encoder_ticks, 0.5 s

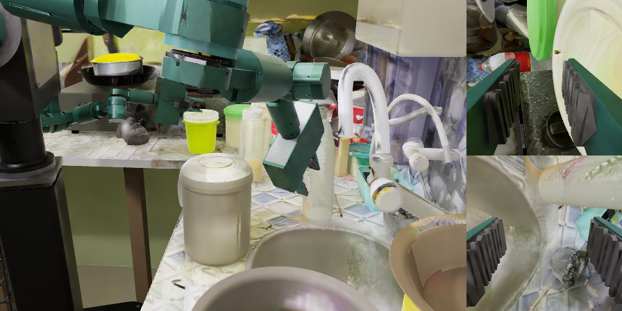R joints -16 36 3 -88 77 41 -80, 568 -288 164, 45 44 -78, 59 50 63, 56. L joints 90 96 -61 -106 71 70 26, 439 385 173, 91 33 -25, -23 -9 -97, 28. Camera 233 -1014 503, 22 91 -35, 97 -23 0
1871,2454,2085,1050,2929,2514,1141,56,3071,3137,1357,842,2858,2846,2342,28

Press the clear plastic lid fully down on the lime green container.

1871,2454,2085,1050,2929,2514,1141,56,3072,3118,1368,856,2857,2853,2311,27
